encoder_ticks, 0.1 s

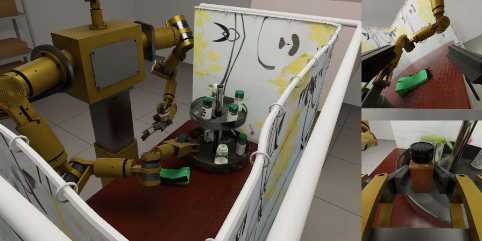R joints -71 94 77 -76 62 76 -76, 306 156 70, -16 89 -42, 99 17 0, 41. L joints -40 -84 128 -103 38 -39 27, 159 42 112, 39 -91 17, -72 -41 -56, 90. Camera 888 -693 803, -52 68 -52, 79 61 0
1243,3119,2930,1188,2748,2910,1183,41,1598,1095,3505,878,2484,1608,2352,90

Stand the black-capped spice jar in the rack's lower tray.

1244,3119,2929,1189,2749,2910,1183,0,1598,1095,3505,878,2484,1608,2352,90
